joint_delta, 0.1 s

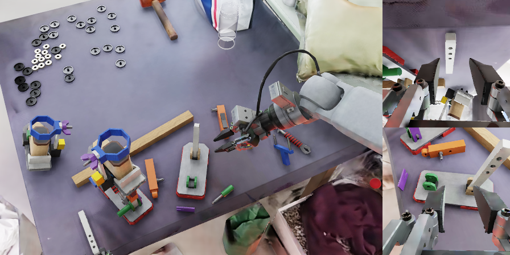R joints -4 33 -48 67 48 -2 -54, 563 -234 130, 26 72 -64, 92 -38 -6, 34. L joints 22 -43 54 -114 87 -7 69, 452 155 55, 64 5 -77, -5 100 2, 36. Camera 107 52 1030, 50 -23 -84, -42 -91 0

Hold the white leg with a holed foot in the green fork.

R469476520531456550469499 L500500500500500500500499
